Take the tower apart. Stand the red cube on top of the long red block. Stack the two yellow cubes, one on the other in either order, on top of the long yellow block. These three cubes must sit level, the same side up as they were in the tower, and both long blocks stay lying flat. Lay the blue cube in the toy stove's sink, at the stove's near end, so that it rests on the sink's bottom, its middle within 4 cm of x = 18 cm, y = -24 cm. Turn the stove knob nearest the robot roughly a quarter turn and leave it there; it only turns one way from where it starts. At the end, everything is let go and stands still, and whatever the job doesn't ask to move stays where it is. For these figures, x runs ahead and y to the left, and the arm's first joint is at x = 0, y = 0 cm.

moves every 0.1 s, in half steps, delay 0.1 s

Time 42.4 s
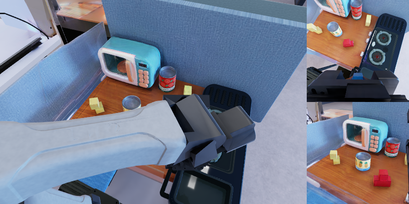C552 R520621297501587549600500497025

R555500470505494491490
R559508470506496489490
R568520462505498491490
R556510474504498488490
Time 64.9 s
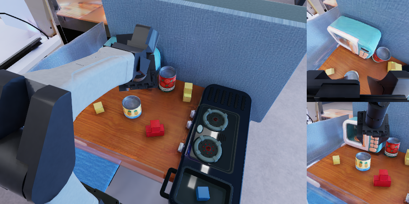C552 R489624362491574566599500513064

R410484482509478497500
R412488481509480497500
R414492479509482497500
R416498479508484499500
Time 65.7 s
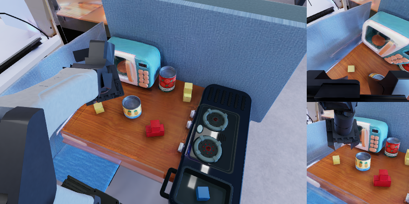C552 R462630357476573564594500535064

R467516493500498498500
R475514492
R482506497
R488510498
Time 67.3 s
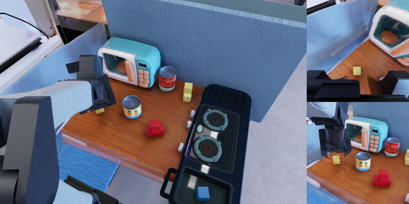C552 R455640356476574563593500536064

R498494502
R500494500
R500494502
R500494500
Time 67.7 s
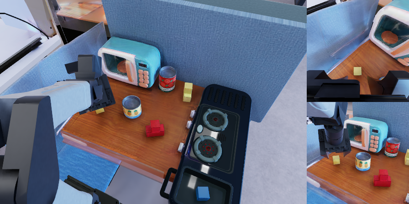C552 R455640356476574563593499536064

R500494500
R500494502
R500496500
R500496500
R500496500
R500496500
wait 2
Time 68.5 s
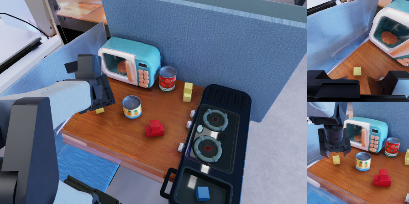C552 R455639356476574563593499536064

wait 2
R495514507498498502500
R491526517
R489542523498498502493
R487558520494498501493
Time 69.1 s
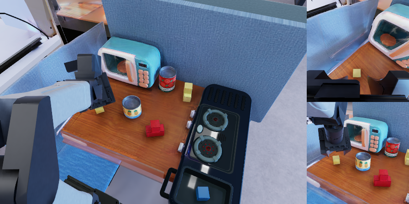C552 R455639358476572565593498537061

R488556512492498501500
R491550505490500500500
R496538499492500501493
R498530498494500501493
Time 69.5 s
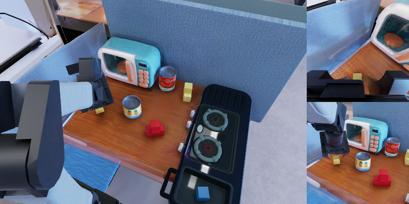C552 R453645361475572565593498538051

R498524498494500499500
R498524498492500499500
R498526498492500499495
R500524498492502499495
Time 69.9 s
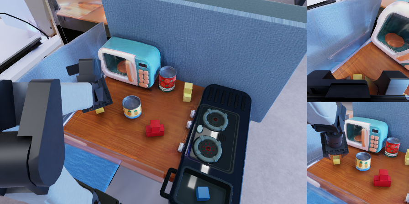C552 R453645361475572565592498538048

R500522498494502499500
R500522500494502501500
R500522500494500501472
R500518498494500499472
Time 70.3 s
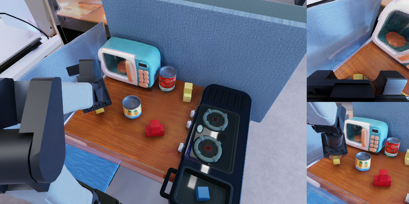C552 R452647361475573564593499538038

R502506502498500500486
R502504502498500500492
R502504502498500500492
R502504502498500500492
R502474516508500499490
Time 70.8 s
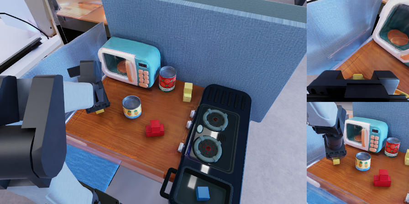C552 R452648361474573563593500538026

R499444530514500500490
R502434527514500500490
R504424525514502500490
R517410519514506500490
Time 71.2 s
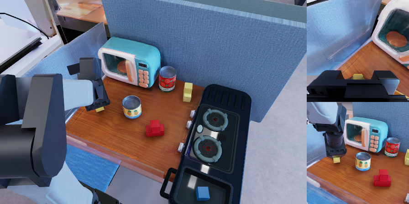C552 R452646362475573563593500538026

R530390519516512500490
R553370526520518501490
R576362530520524501490
R591388530516524500490
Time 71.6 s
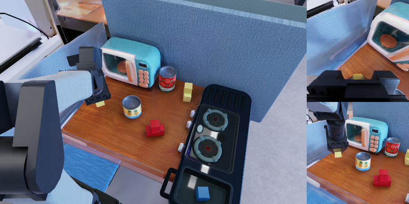C552 R457636362478574563594500533026

R591414528512522500490
R584438521506518499490
R580448518506514499490
R582454520507512497490
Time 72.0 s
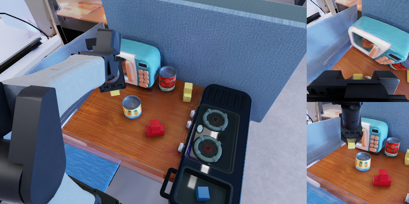C552 R472627365488574567598500519026

R584456519508512499490
R556458517508506499490
R556460517508504499490
R564462518508506499490
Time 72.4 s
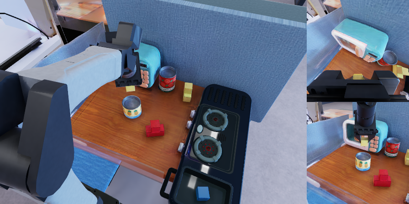C552 R484624367494574567600499510026

R582462520508510499490
R561466513508506499490
R556468515508504499490
R562468515508506499490
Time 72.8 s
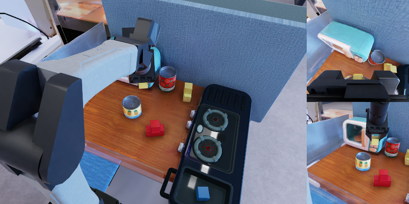C552 R496622369499574567600499503026

R582468520509510497490
R561470513509506497490
R561472513507506497490
R566474516506506499490
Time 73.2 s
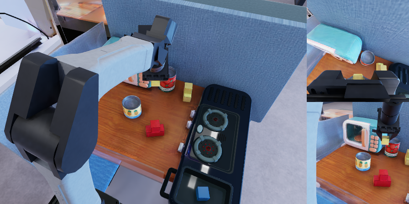C552 R507622370504574567600499496026

R586474521508510499490
R592478518506512499490
R588482519506512499490
R580482522507510497490
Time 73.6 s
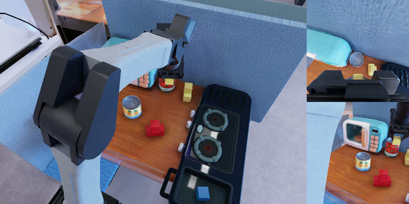C552 R521623373510574567599499487026

R576488522507508497490
R570490519507506497490
R562492515507504497490
R549490513507502497490
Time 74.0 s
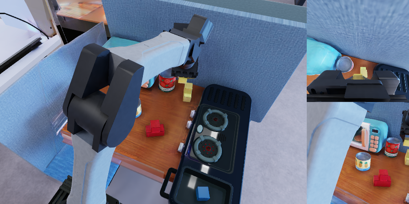C552 R532626376514574566598498481026

R531494509504498499490
R517496507
R510496503504496501490
R508496501
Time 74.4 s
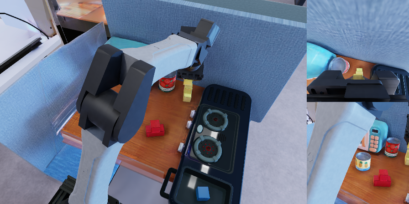C552 R535629377514575565598499481026

R510496501
R510500501504496501490
R508504499
R506508499
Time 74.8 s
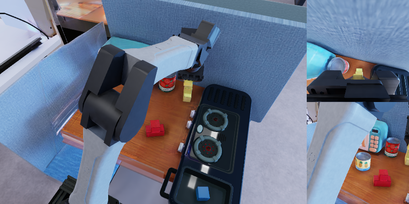C552 R536631377513575565598499481026

R506500499
R505494497
R503496494
R503496494
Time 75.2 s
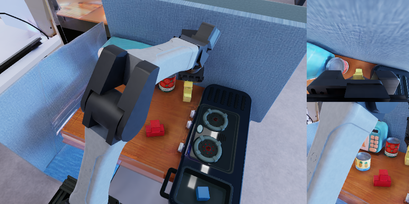C552 R536631378513575565598499481026

R503496494
R503496494
R501496494
R498496498
R498492500
